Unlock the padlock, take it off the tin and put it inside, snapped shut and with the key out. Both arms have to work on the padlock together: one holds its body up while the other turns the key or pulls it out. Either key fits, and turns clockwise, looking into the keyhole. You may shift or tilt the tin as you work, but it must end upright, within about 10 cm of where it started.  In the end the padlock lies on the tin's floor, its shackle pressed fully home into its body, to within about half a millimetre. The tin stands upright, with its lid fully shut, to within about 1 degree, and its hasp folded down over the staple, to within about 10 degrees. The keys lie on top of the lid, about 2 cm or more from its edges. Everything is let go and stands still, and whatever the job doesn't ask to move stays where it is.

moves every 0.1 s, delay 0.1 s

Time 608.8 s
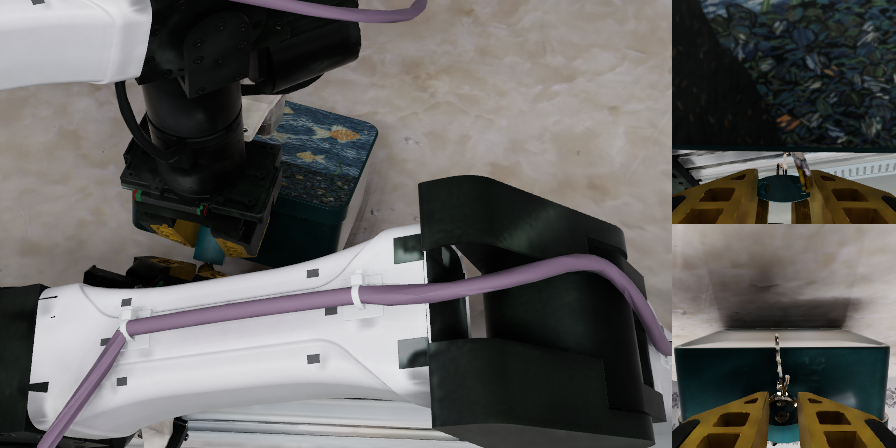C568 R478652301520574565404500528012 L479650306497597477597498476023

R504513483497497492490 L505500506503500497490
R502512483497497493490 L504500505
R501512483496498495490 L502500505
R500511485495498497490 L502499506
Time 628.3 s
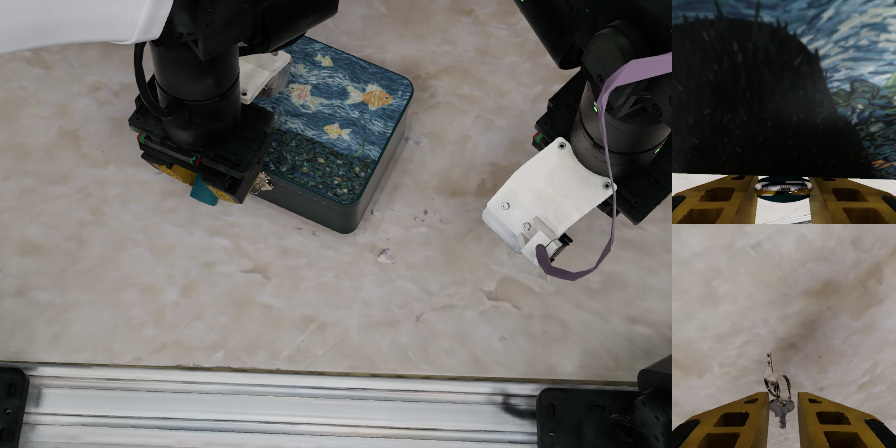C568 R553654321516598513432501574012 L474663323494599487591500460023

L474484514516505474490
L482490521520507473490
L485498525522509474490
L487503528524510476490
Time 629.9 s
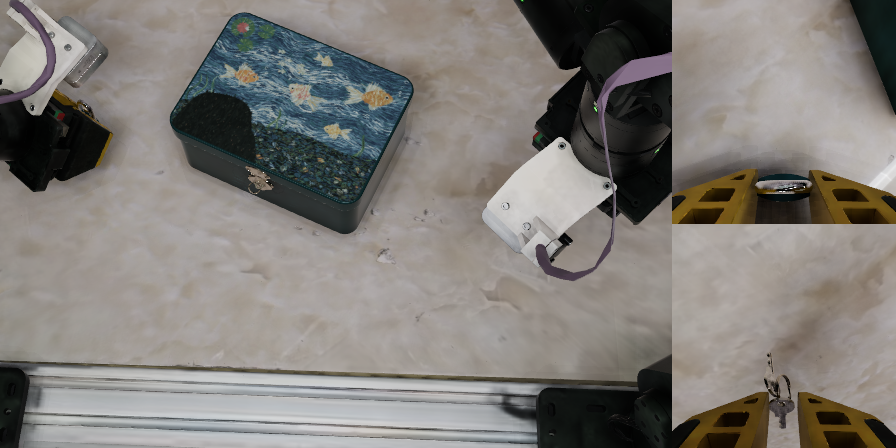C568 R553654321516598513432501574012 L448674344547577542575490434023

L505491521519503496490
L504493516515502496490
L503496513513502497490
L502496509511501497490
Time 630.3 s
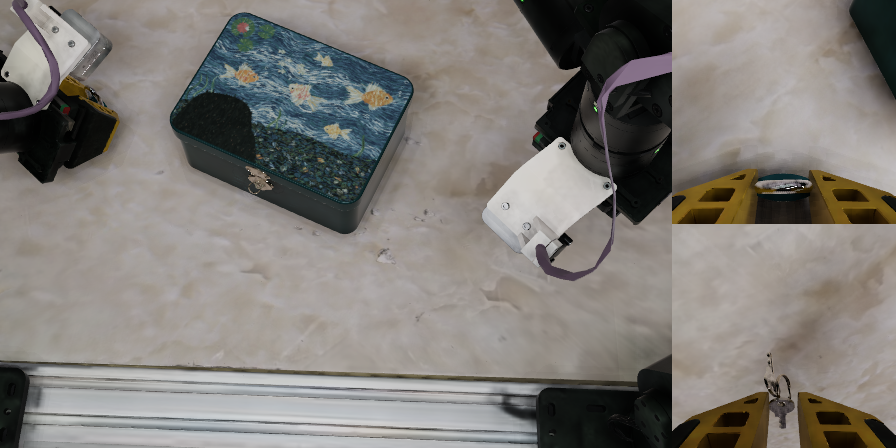C568 R553654321516598513432501574012 L449674349550572549573495432023

L501498506509501498490
L500500504507500498490
L499501503506500499490
L499503501505500499490
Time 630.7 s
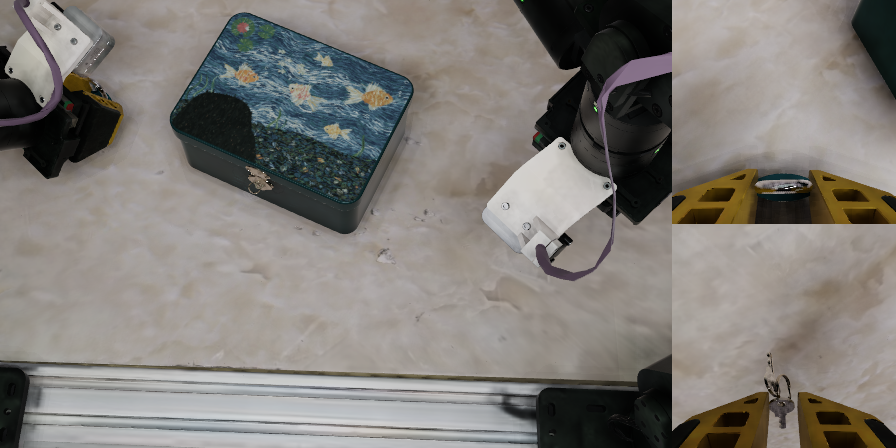C568 R553654321516598513432501574012 L450674351552569551572497431023

L498503499504500499490
L498503498504500499490
L497503497503500500490
L497503497
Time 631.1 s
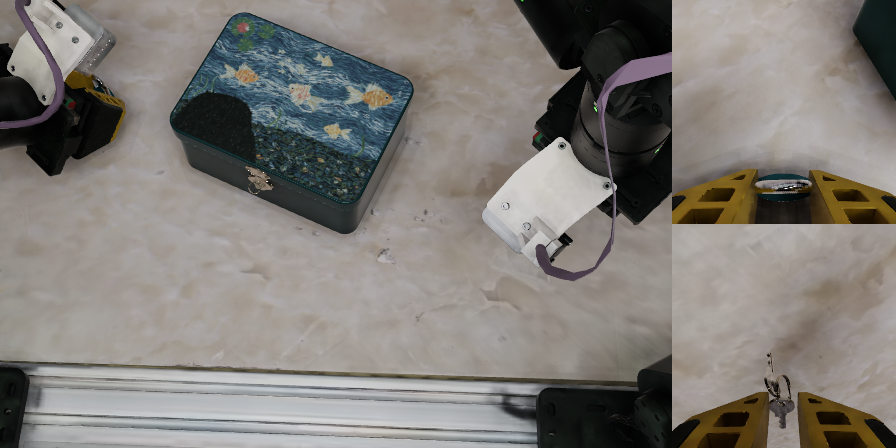C568 R553654321516598513432501574012 L450674351552567552572498431023

L497503497
L497503497
L497502497
L497502497
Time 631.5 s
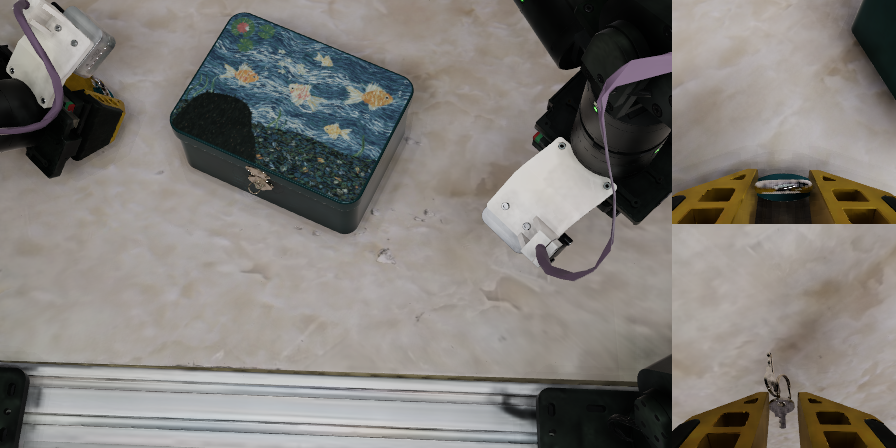C568 R553654321516598513432501574012 L450674351553566553572499430023

L498503498
L498503498
L499502498
L499502498
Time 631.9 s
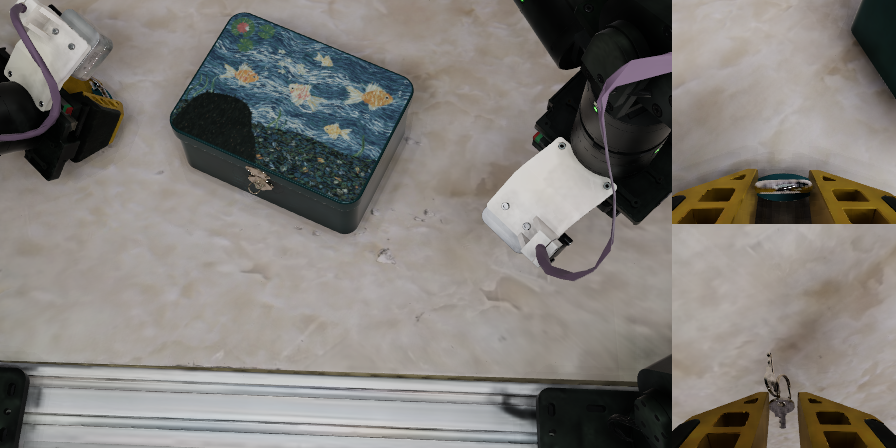C568 R553654321516598513432501574012 L450674351553565554572500430023

L499502498
L499502498
L498502498
L499502498
L499502498
L499502498
L499502499
L499502499
hold
L499501499500499500514
L500501499500500500508
L500501499500499500506
L502495505
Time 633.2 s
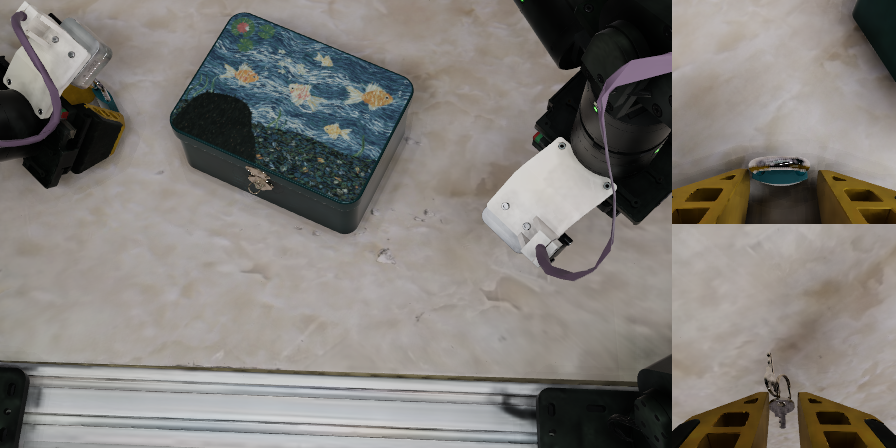C568 R553654321516598513432501574012 L449676350552567553572499431032

L502496504
L502496504
L502496504501500499507
L502496504501500499507
L501496504501500499505
L501496504
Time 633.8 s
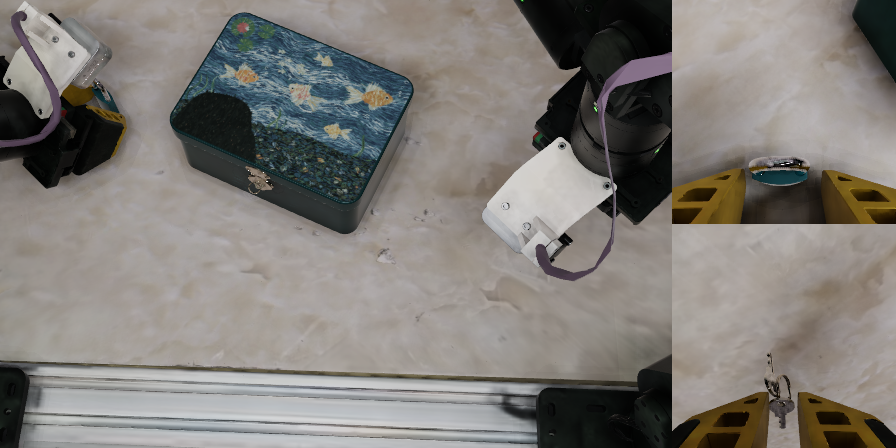C568 R553654321516598513432501574012 L449676350552567553572499431036

L501496504
L501496504
L494481490502499499500
L487466477503499498500
L503454469508495496500
L524454465510494493500
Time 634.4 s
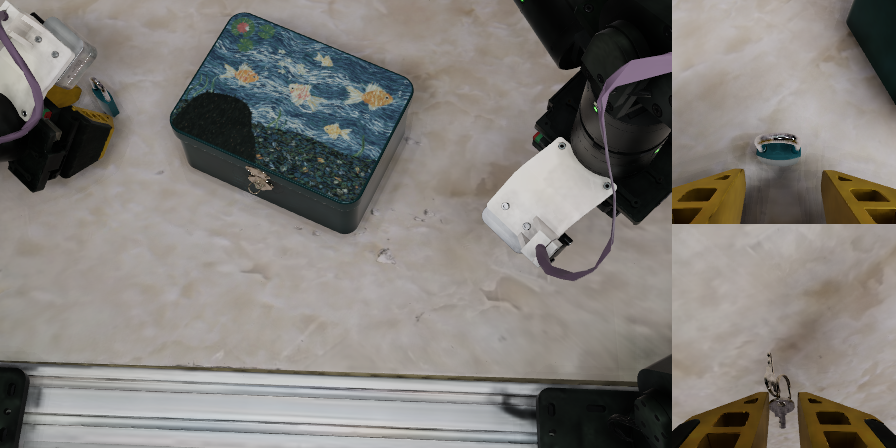C568 R553654321516598513432501574012 L446669347551565557574501433037

L536470465507493493500
L529479473505489493500
L519481484506483494500
L520486489508481493500
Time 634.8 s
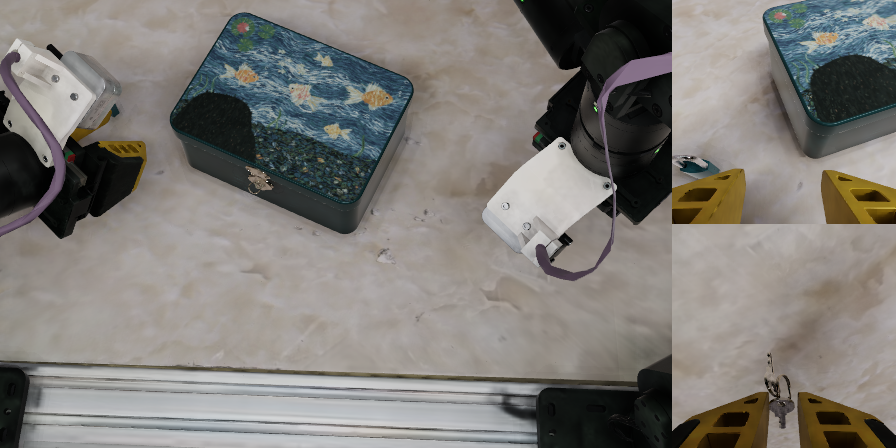C568 R553654321516598513432501574012 L459658333556556561573502431037

L523490492511481492500
L524491495513480490500
L527490500516479487500
L530483504518479482500
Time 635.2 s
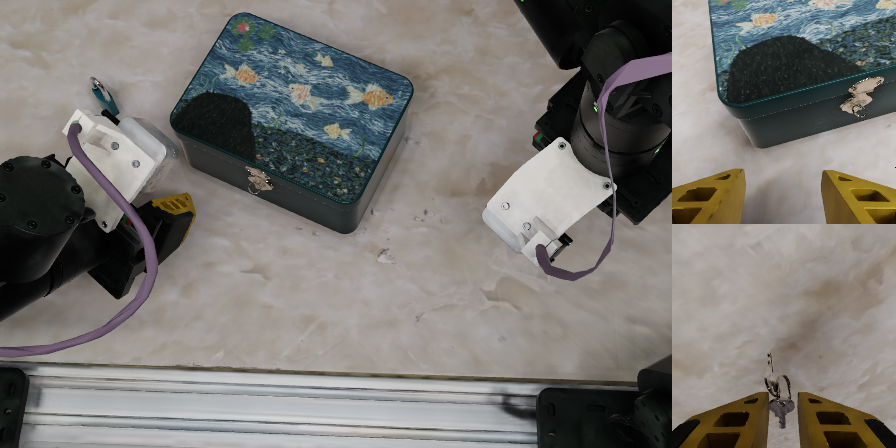C568 R553654321516598513432501574012 L468664324549556566576509436037

L530478507518481478500
L527472509516483476500
L527470510515486475500
L527471510513488476500
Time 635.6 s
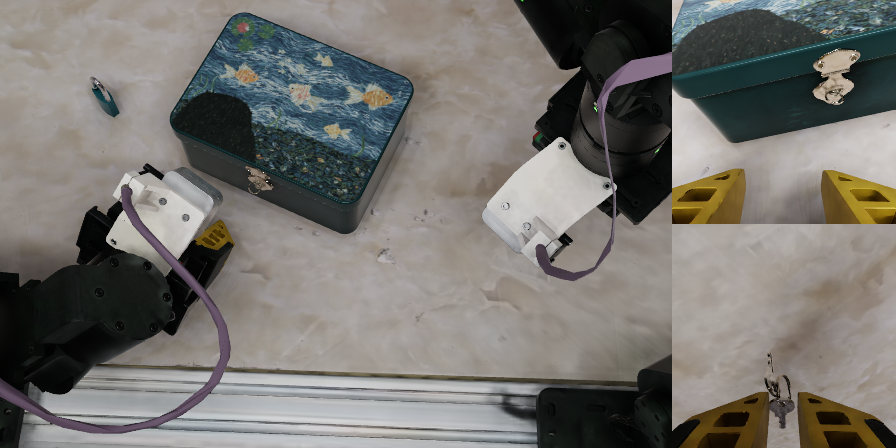C568 R553654321516598513432501574012 L473669322542548577583515446037

L526475509512490478500
L524475507510492479500
L522476506509494481500
L520478505507494483500
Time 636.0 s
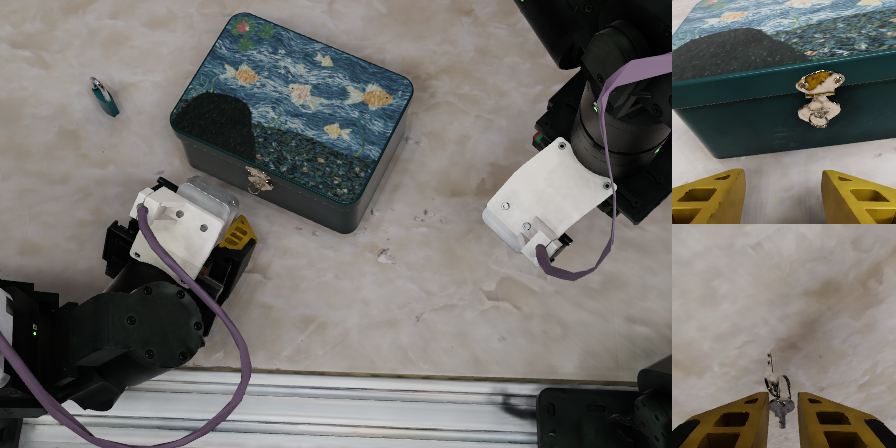C568 R553654321516598513432501574012 L478669323540538583587513453037

L519481504507495485500
L518484503506495486500
L516486502506496487500
L513484502505497488500
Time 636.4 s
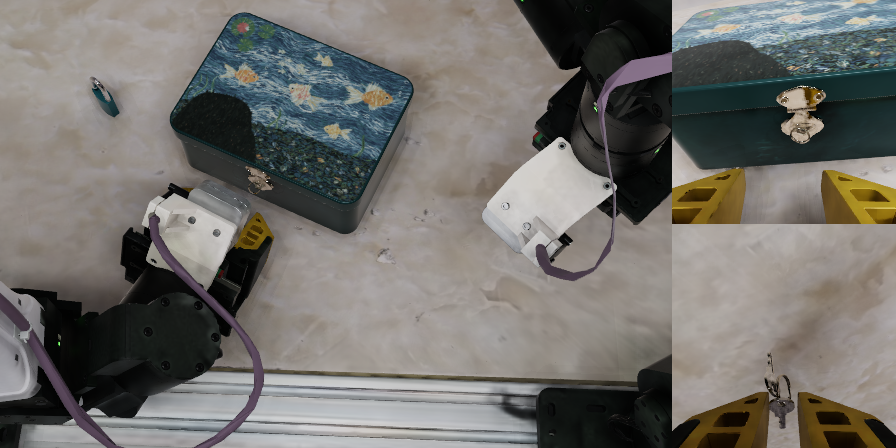C568 R553654321516598513432501574012 L481669323539533586589510456037

L511483503504497488500
L510482503503498489500
L509484502503498491500
L509486502503498492500
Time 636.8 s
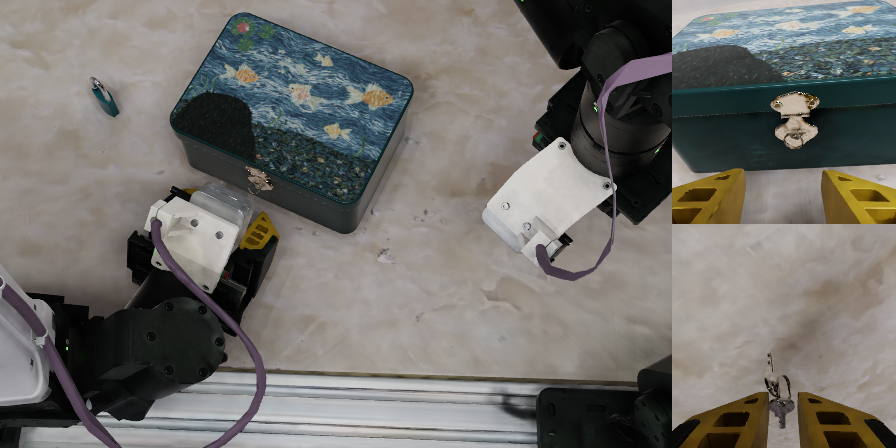C568 R553654321516598513432501574012 L482669323539530587590508457037

L509486502503498492500
L508488501502499493500
L504492501501499495500
L502496500
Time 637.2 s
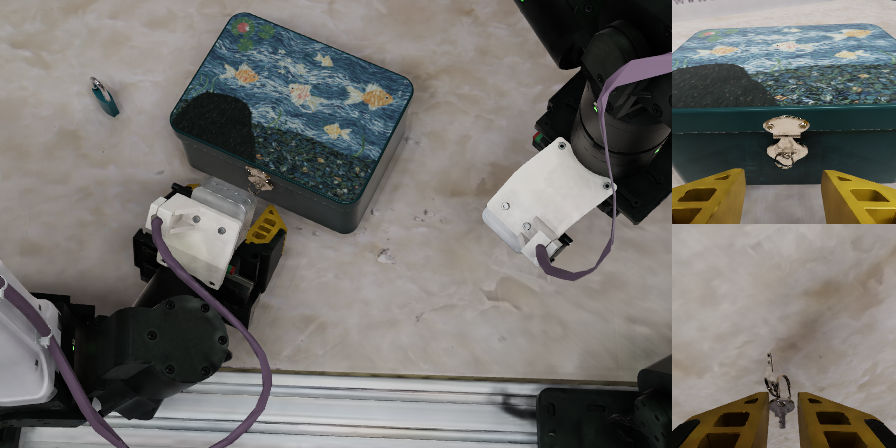C568 R553654321516598513432501574012 L484666323540527588591503458037

L501498500
hold
hold
hold
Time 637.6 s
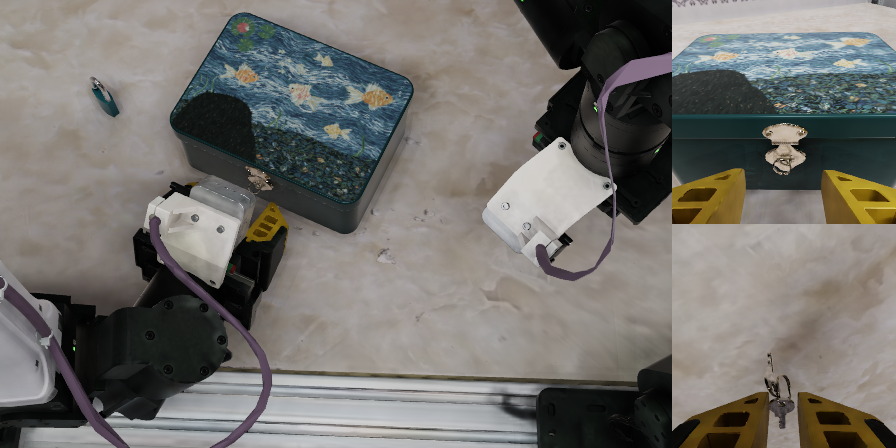C568 R553654321516598513432501574012 L484665323540525588591502459037

hold
L503502506
L506504511
L507505513
L507506513
L506504507500504502495
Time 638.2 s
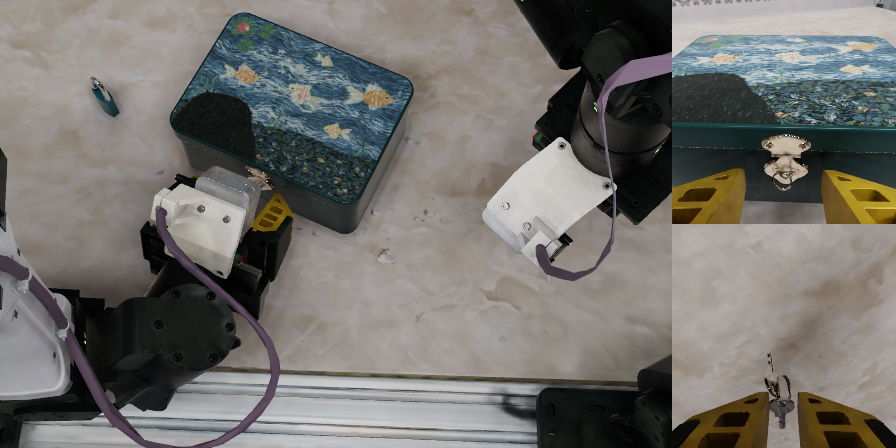C568 R553654321516598513432501574012 L485666326538525589592500461037

L506503503500504502495
L504503500500504502495
L503503501499503502495
L503503501499503502495
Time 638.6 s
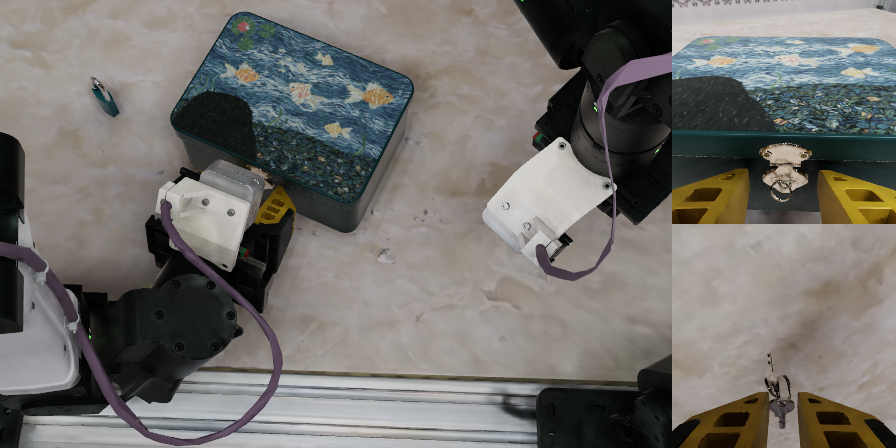C568 R553654321516598513432501574012 L486666327538524589592500460032

L503503500499503503500
L502503500499503502500
L501502500
hold
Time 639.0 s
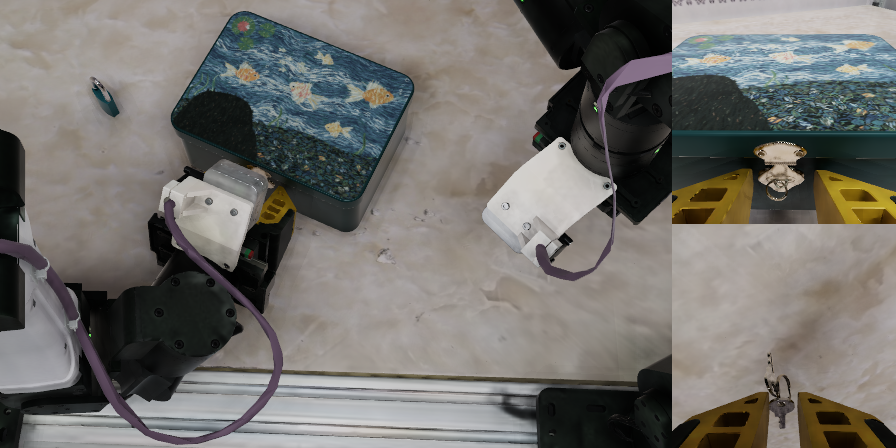C568 R553654321516598513432501574012 L486666327540525588591501458029

L500501500500500501495
L499501500500500501495
L499501500500500501495
L499501500500500500495
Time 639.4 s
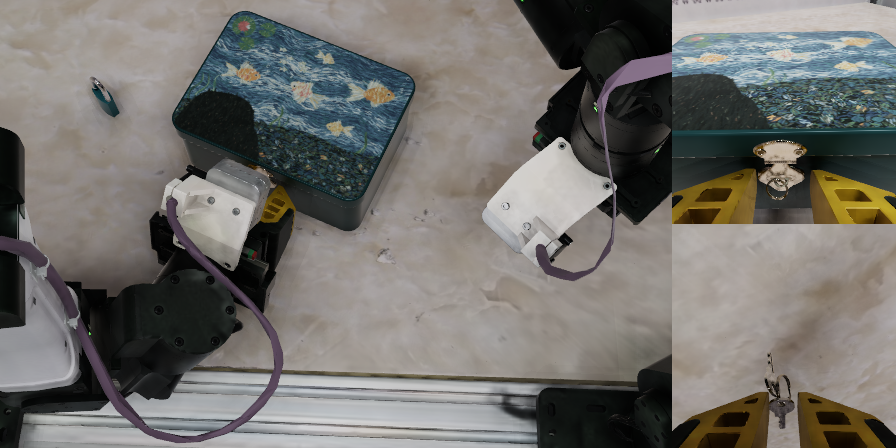C568 R553654321516598513432501574012 L487667327541526588591501458025

L499501500500500500495
L499501500500500500495
L499500500500500500495
L499500500500500500495
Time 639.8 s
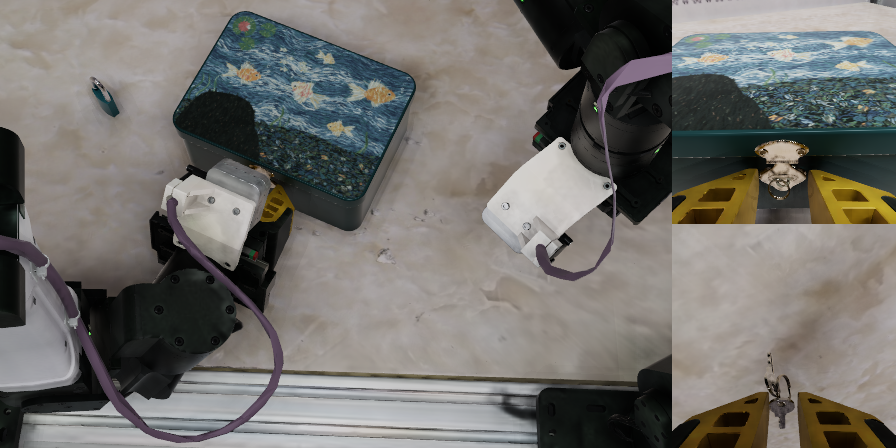C568 R553654321516598513432501574012 L487667327541526588591502458023

L499501499496500502508
L499501499493500503500
L499501498487500506500
L498501497482500508500
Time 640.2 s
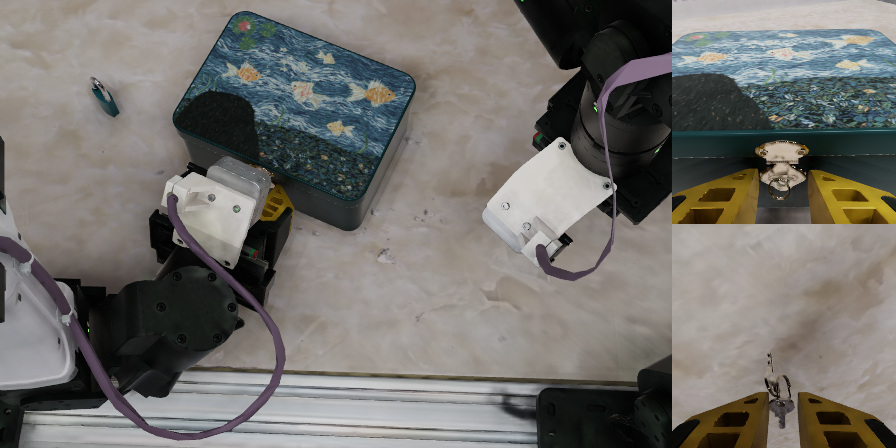C568 R553654321516598513432501574012 L487666327540528587590502457023

L498503496477500511500
L496507494474500512500
L494512492471500514500
L490513490470500515500
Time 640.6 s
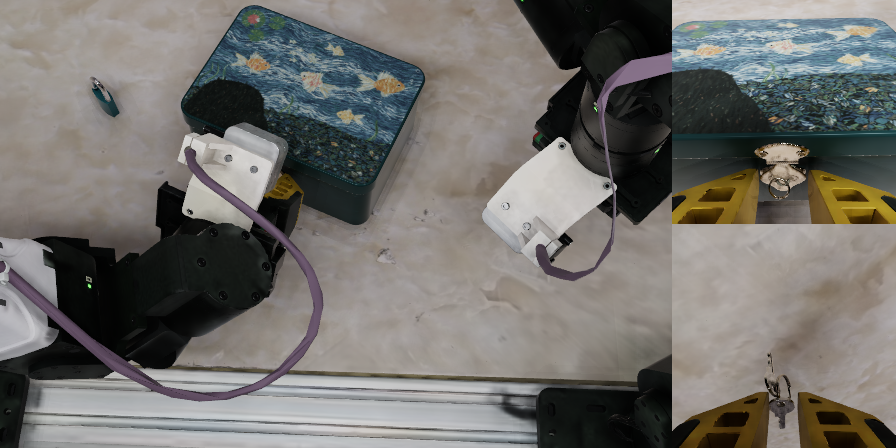C568 R553654321516598513432501574012 L488664328538546580590501457023

L489508490471499514500
L488502490473499513500
L488497490475499512500
L487494489477499511500
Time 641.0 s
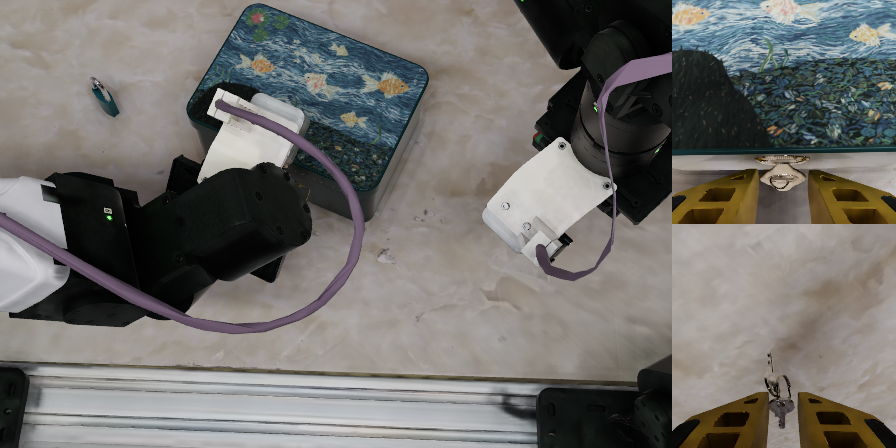C568 R553654321516598513432501574012 L488666327531569565590501457023

L488486490480499510500
L488478491482499509500
L490471494486499508500
L490466497489499507500
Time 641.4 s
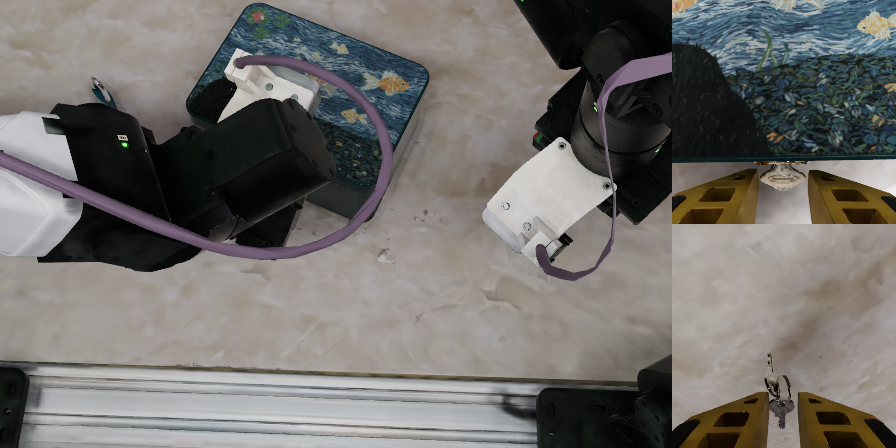C568 R553654321516598513432501574012 L488663327524583551590500457023

L491465500492499505500
L492464502493499505500
L493465505493500505500
L495465507493500505500
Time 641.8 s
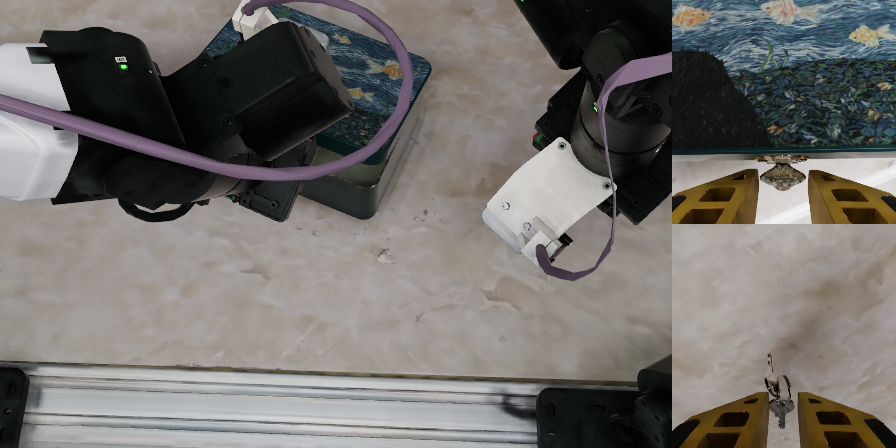C568 R553654321516598513432501574012 L489653329521587545591500458023

L496471508490501507500
L496478507487501509500
L496482506484502510500
L495484504483502510500
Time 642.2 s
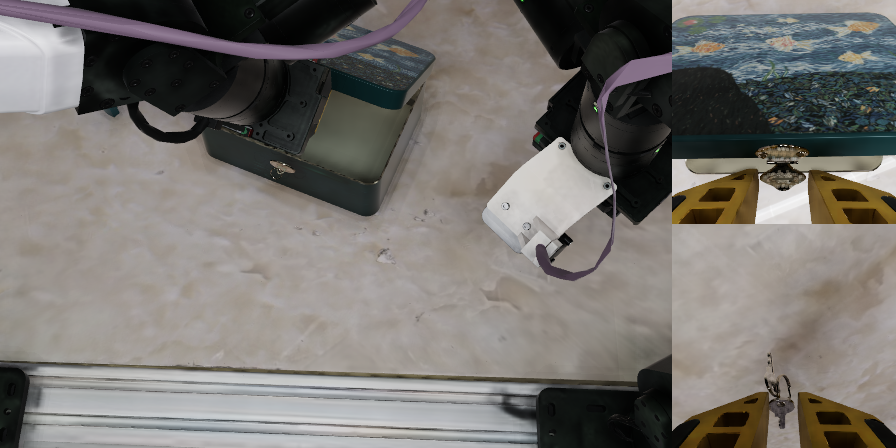C568 R553654321516598513432501574012 L492643335519590539591499459023

L495485503486502509500
L494487501490502507500
L494488499493502506500
L494488500495501505500
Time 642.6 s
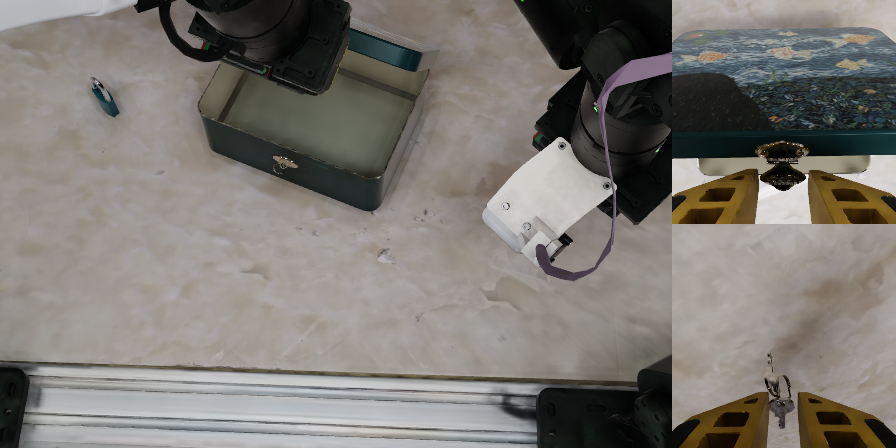C568 R553654321516598513432501574012 L494638340515594531591499459023

L494491499496501504500
L493493497497501504500
L493494496498500503500
L494494496498500503500
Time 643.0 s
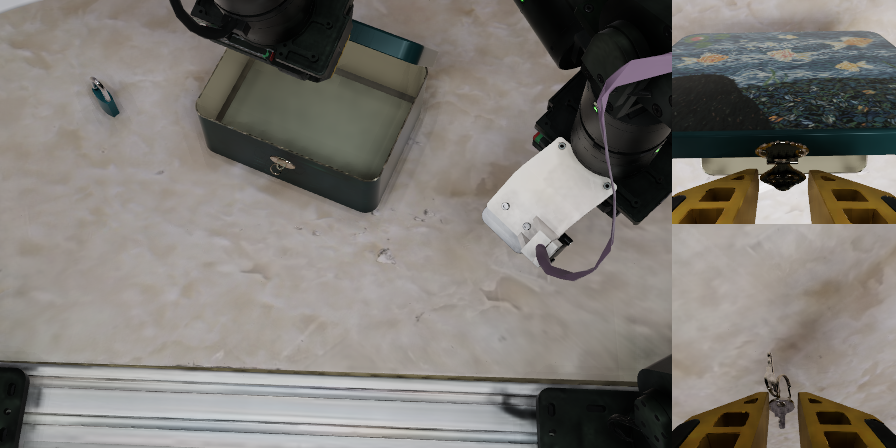C568 R553654321516598513432501574012 L494637341513595528591500458023

L494494496
L494494496
L495495497
L496497498
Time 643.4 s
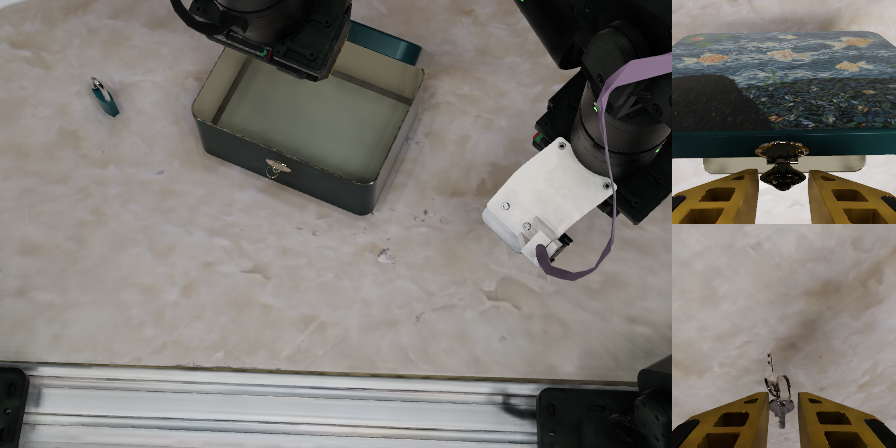C568 R553654321516598513432501574012 L494636340512596527591500458023

L497498499
hold
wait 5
L501500503501500500490
L502501505
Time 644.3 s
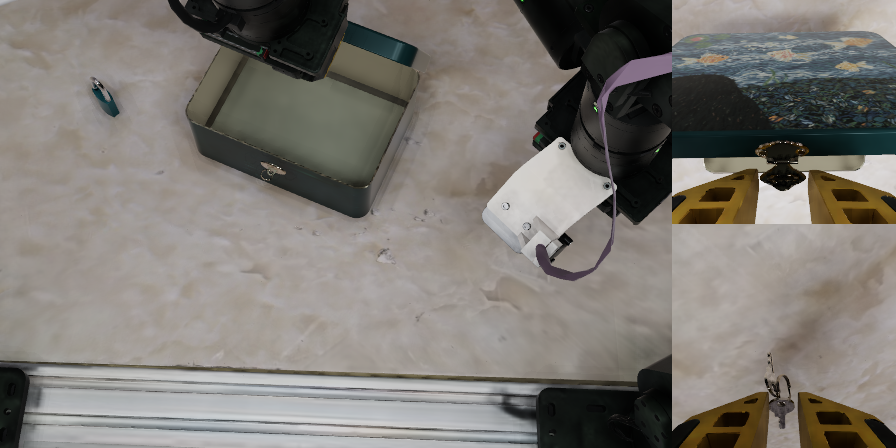C568 R553654321516598513432501574012 L493636340511596526591501458023

L502502505501500500516
L501502504501500500516
L501503503500500500512
L501504502
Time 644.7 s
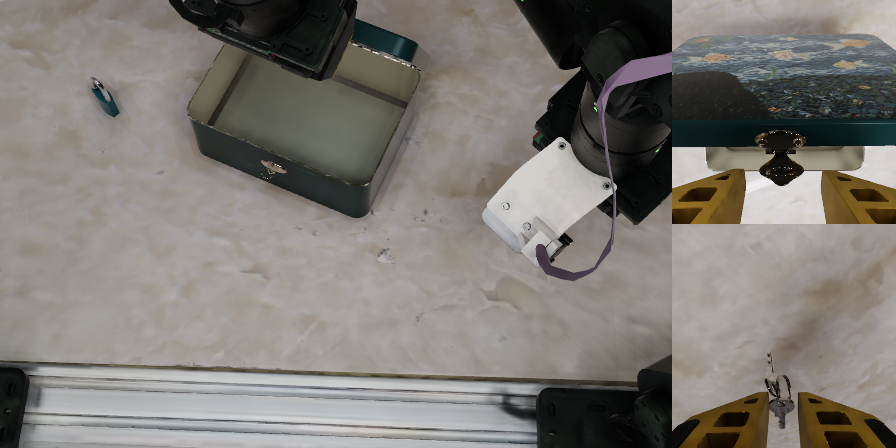C568 R553654321516598513432501574012 L493635340511596526591501458036

L501504502
L501505501
L501505501
L501505501
L500500498
L499495495
L487490491498492500500
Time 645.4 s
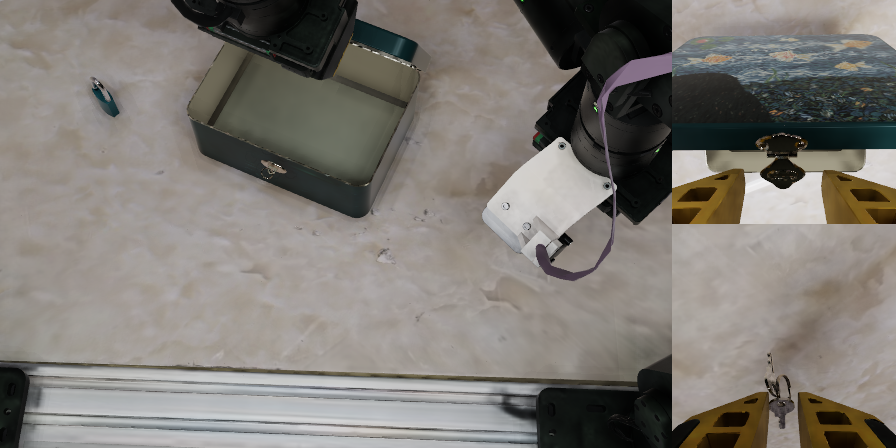C568 R553654321516598513432501574012 L493636341511596526591501458037

L475486486496485499500
L463485486494478498500
L453484487493474498500
L447489489492472498500
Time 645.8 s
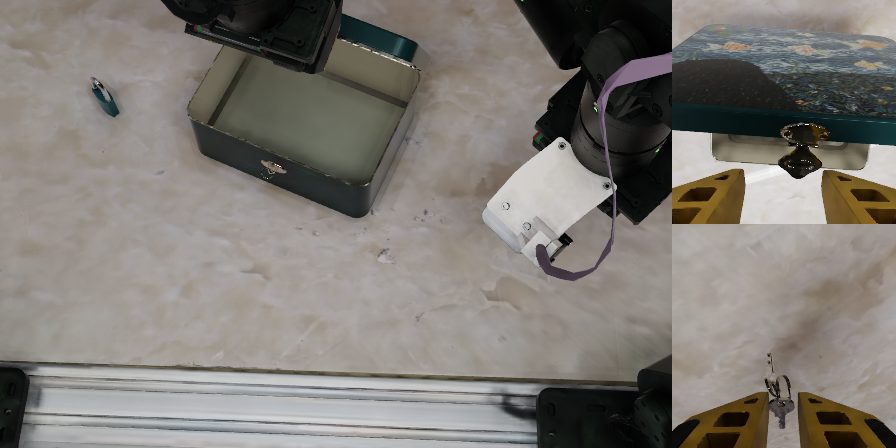C568 R553654321516598513432501574012 L489634341509596526595500469037

L447497489490472498500
L449502489489472498500
L452503488489472498500
L454502488489473497500
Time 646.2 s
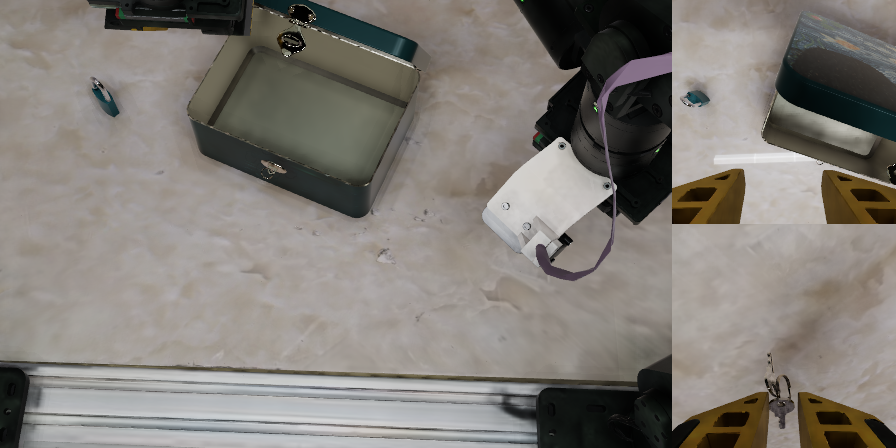C568 R553654321516598513432501574012 L474634343503598522600498496037

L455501487489473497500
L456504488490473497500
L459507488490473497500
L466515490490474497480
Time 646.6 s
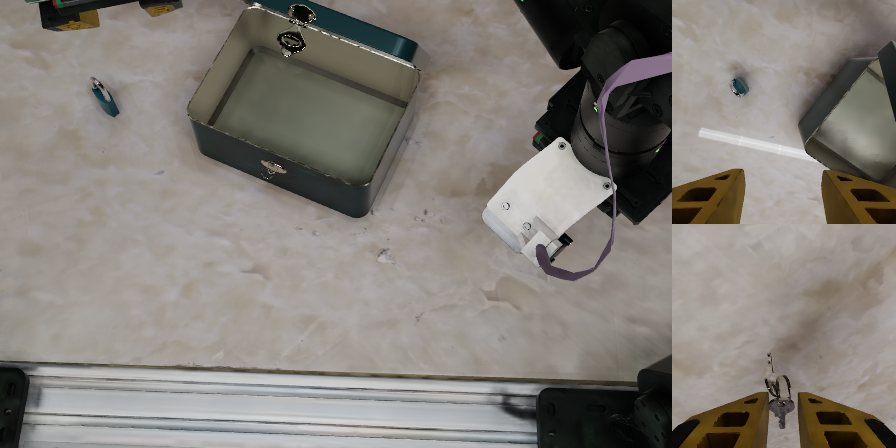C568 R553654321516598513432501574012 L461636347500599516597497524037

L472521493490474497480
L481526497490473496488
L488531502491473496500
L494535506492473496500
